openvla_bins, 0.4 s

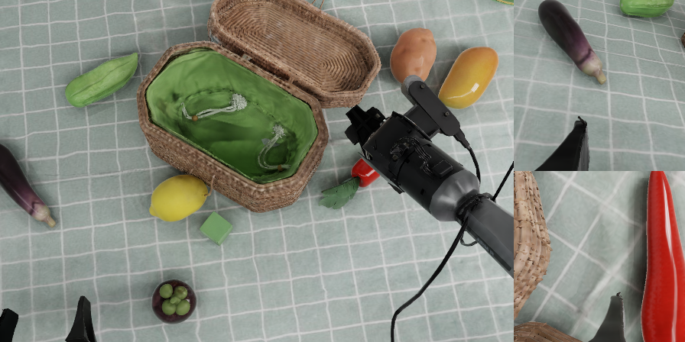R 182 -29 894, 14 -3 99, 65 75 -7, 63. L -271 182 804, -3 -76 65, 97 -18 -17, 99. Camera 936, 0 -27 -96

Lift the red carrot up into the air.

128 137 155 128 126 128 158 128 128 128 128 128 128 255
